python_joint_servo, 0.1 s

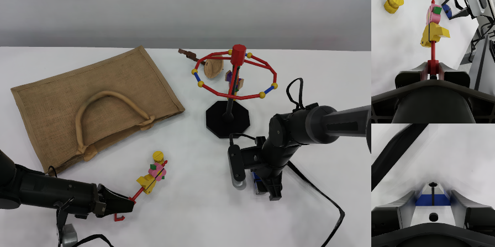R joints 18 122 -57 10 30 -82, 289 -146 14, -1 9 -100, -99 -13 0, 49. L joints 7 122 -27 -85 56 -57, 204 148 68, 4 -84 -53, -49 -48 73, 17. Camera 4 1 698, 54 4 -84, 3 -100 -2
right.servo_j([0.308, 2.126, -0.986, 0.179, 0.515, -1.437])
right.gripper.move(0.049)
left.servo_j([0.130, 2.133, -0.479, -1.484, 0.970, -0.995])
left.gripper.move(0.017)

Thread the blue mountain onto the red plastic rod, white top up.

right.servo_j([0.312, 2.088, -0.991, 0.166, 0.556, -1.419])
right.gripper.move(0.008)
left.gripper.move(0.000)
